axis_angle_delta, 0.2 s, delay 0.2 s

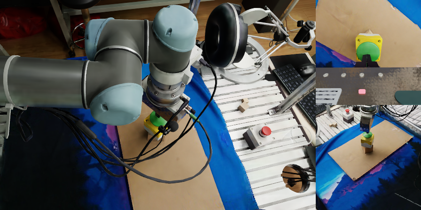R 600 -1 182, 0 0 -100, 58 -81 0, 0. Camera 483 -269 822, 17 42 -89, 97 -23 7

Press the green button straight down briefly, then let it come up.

position: 0.0 0.0 -1.3; rotation: -0.14 0.95 -0.27 0.1
